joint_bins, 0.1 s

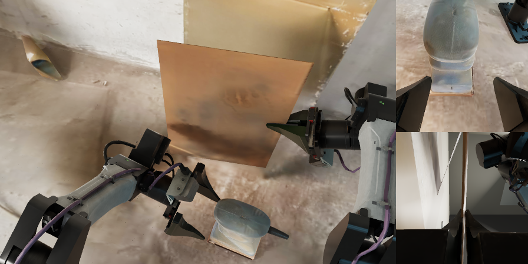R joints 0 125 119 -92 -68 78, 402 -60 254, -5 93 -37, -100 -8 -4, 3. L joints -11 90 43 -25 79 67, 225 23 106, -13 -98 -18, -99 12 8, 86. Camera 3 -18 1029, 40 12 -91, 28 -96 0

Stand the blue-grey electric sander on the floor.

128 128 128 128 128 128 0 125 132 123 148 127 113 255
